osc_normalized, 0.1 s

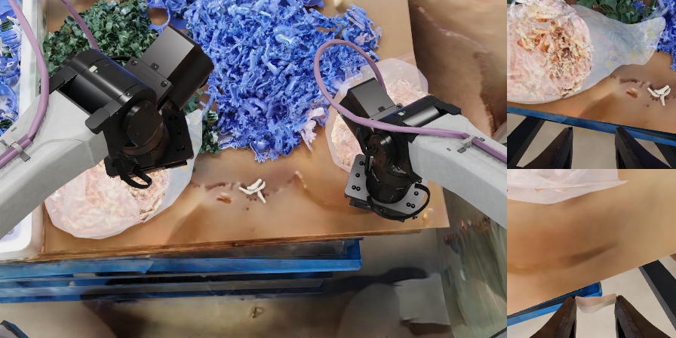R 241 -178 60, -5 -3 -100, -33 -94 5, 25. L 273 134 184, 20 4 -98, 25 -97 1, 29. Camera -3 1 854, 36 0 -93, 1 -100 0

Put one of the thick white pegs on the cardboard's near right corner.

[-0.011, -0.090, -0.015, 0.000, 0.000, 0.025, 0.59, 0.000, -0.081, -0.041, -0.008, 0.021, 0.028, 0.37]
